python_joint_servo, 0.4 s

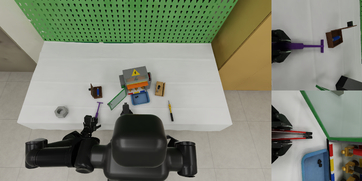R joints -8 -6 58 -96 -48 31 -62, 373 90 24, 70 11 -71, 15 -99 0, 30. L joints 21 81 -51 -115 64 -21 33, 294 344 21, 76 -8 -65, -10 -99 0, 18. Camera -21 12 1269, 43 0 -90, 3 -100 1
right.servo_j([-0.134, -0.111, 1.010, -1.684, -0.844, 0.538, -1.082])
right.gripper.move(0.030)
left.servo_j([0.364, 1.410, -0.886, -2.006, 1.110, -0.360, 0.572])
left.gripper.move(0.018)

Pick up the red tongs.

right.servo_j([-0.134, -0.112, 1.011, -1.672, -0.847, 0.535, -1.074])
right.gripper.move(0.068)
left.servo_j([0.357, 1.401, -0.882, -1.997, 1.113, -0.355, 0.565])
left.gripper.move(0.034)
